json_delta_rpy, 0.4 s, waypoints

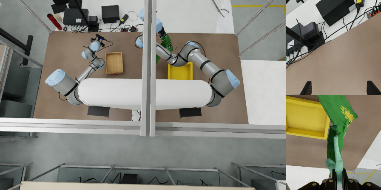R 584 -172 568, 8 -61 -79, 99 12 0, 11. L 713 509 246, 67 17 -72, -26 -86 -44, 87. Camera -196 13 1655, 21 0 -98, 1 -100 0

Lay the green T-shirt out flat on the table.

{"right": {"grip": 0.00}, "left": {"position": {"x": -62.7, "y": -204.9, "z": -1.7}, "rotation": {"roll": -13.4, "pitch": 0.7, "yaw": -12.9}}}
